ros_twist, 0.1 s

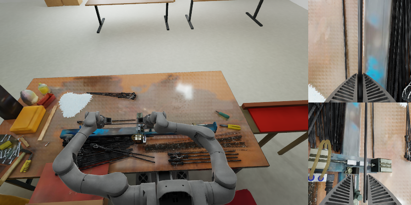R 564 149 227, 40 33 -86, 90 1 43, 28. L 603 496 187, 40 13 -91, -92 1 -40, 8. Camera -119 66 1295, 65 -1 -76, -4 -100 -2

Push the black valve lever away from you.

right_twist: {linear: {x: -0.063, y: -0.095, z: -0.026}, angular: {x: 0.22, y: 0.18, z: 0.09}}
right_gripper: {position: 0.030}
left_twist: {linear: {x: -0.001, y: 0.128, z: -0.011}, angular: {x: 0.00, y: 0.00, z: 0.00}}
left_gripper: {position: 0.000}
